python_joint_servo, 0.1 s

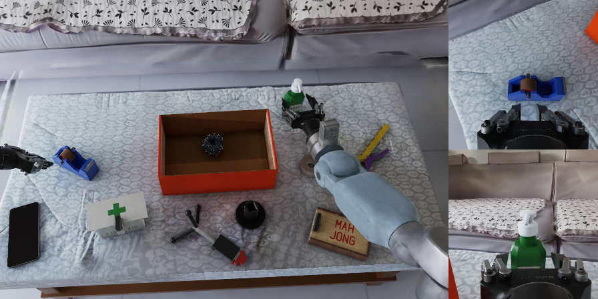R joints -4 64 -52 40 76 15 5, 835 -238 62, 95 17 -26, 18 -98 -1, 70. L joints -14 -30 55 -64 -58 39 32, 636 413 96, 43 -25 -87, -51 -86 0, 25. Camera 116 -3 967, 52 -2 -85, -5 -100 0
right.servo_j([-0.063, 1.111, -0.901, 0.690, 1.331, 0.269, 0.090])
right.gripper.move(0.070)
left.servo_j([-0.245, -0.527, 0.958, -1.125, -1.007, 0.679, 0.557])
left.gripper.move(0.025)

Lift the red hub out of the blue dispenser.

right.servo_j([-0.072, 1.067, -0.904, 0.770, 1.327, 0.268, 0.126])
right.gripper.move(0.071)
left.servo_j([-0.239, -0.537, 0.958, -1.114, -1.009, 0.673, 0.551])
left.gripper.move(0.024)
